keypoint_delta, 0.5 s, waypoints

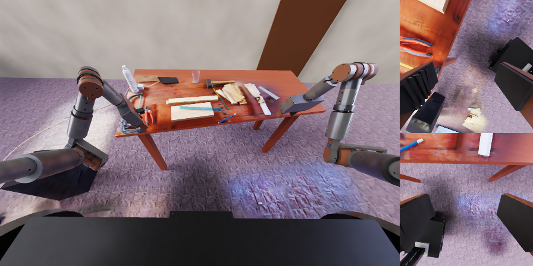R 458 493 497, -5 95 29, 99 0 17, 72. L -303 492 439, 20 97 14, 56 1 -83, 72. Base. Head 0 53. Camera 678, -1 80 60, 100 1 0

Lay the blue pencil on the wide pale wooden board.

R500500500 L500500500 B525506497
